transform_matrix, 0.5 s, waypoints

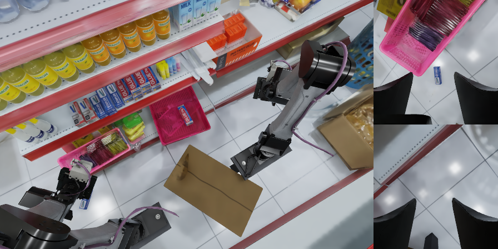R 227 -495 324, 48 -41 -78, -64 -77 0, 61. L 272 398 368, 63 -26 -73, -68 -65 -35, 70. Camera 14 59 1154, 30 -17 -94, -50 -87 0
right matrix: 0.593 -0.644 0.483 0.227 -0.499 -0.765 -0.406 -0.495 0.631 0.000 -0.775 0.324; gripper: 0.061
left matrix: 0.382 -0.676 0.631 0.272 -0.718 -0.646 -0.258 0.398 0.582 -0.355 -0.732 0.368; gripper: 0.070

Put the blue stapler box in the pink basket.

right matrix: 0.595 -0.643 0.483 0.227 -0.499 -0.766 -0.405 -0.495 0.630 0.000 -0.777 0.324; gripper: 0.062
left matrix: 0.508 -0.595 0.622 0.263 -0.519 -0.788 -0.330 0.527 0.687 -0.155 -0.710 0.281
